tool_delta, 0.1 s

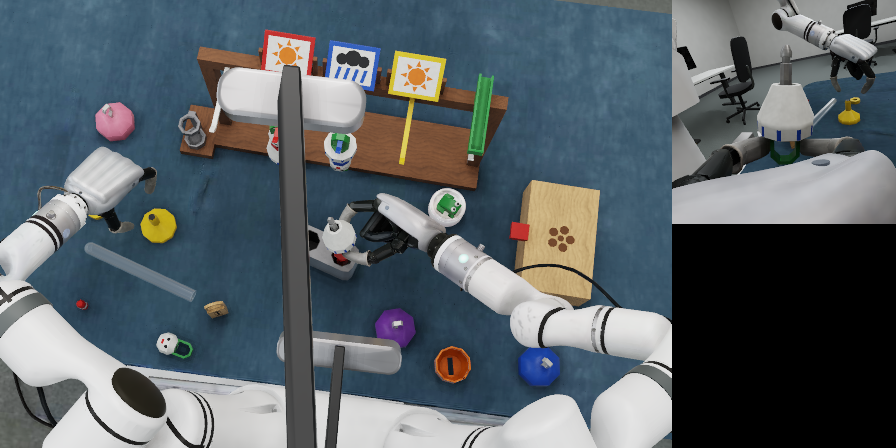R 12 1183 290, -94 15 -30, -25 24 94, 25, tips -1 94 124, -16 117 151, -14 79 81, -30 80 71, -46 83 61. L -313 1267 370, 37 91 -19, 43 2 90, 53, tips 2 82 133, 19 131 150, 18 80 81, 34 81 71, 54 79 71. Camera 1354, 0 97 26, 100 0 0

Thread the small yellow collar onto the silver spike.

R500500500500500500475t500500500i500500500 L522496499500506499499t500501499i500499500
